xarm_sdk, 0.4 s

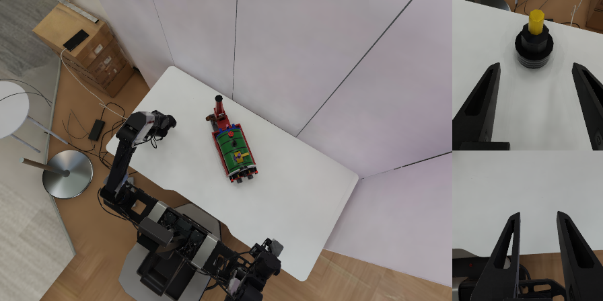R 182 -343 271, 68 -5 -73, -7 -100 1, 29. L 307 467 69, -23 83 -50, 96 27 1, 59. Camera 165 -159 1323, 22 14 -97, 53 -85 0
right.set_servo_cartesian([182.3, -342.6, 270.7, 179.5, -42.9, -3.8])
right.set_gripper_position(256)
left.set_servo_cartesian([307.1, 467.1, 69.3, 179.2, -59.9, 106.6])
left.set_gripper_position(514)

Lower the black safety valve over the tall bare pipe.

right.set_servo_cartesian([182.4, -342.4, 270.6, 179.5, -42.9, -3.8])
right.set_gripper_position(265)
left.set_servo_cartesian([307.1, 471.2, 67.3, 179.6, -60.5, 106.5])
left.set_gripper_position(524)
